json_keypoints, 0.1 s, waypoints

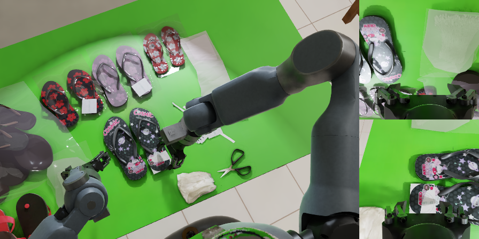R 378 -17 31, -1 43 -90, 100 1 0, 67. L 461 194 123, 55 0 -83, -1 100 0, 95. Camera 120 50 1199, 29 -14 -95, -44 -90 0
{"right": {"points": [378.7, -68.2, 139.1, 334.1, -17.5, 30.7, 421.1, -16.4, 30.4]}, "left": {"points": [394.5, 194.2, 222.7, 460.5, 252.0, 122.5, 461.4, 136.7, 123.0]}}

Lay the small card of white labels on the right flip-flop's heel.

{"right": {"points": [379.9, -96.8, 202.6, 335.7, -46.4, 94.0, 422.4, -45.0, 94.0]}, "left": {"points": [395.7, 194.7, 223.4, 461.0, 252.2, 122.7, 460.8, 137.0, 122.7]}}
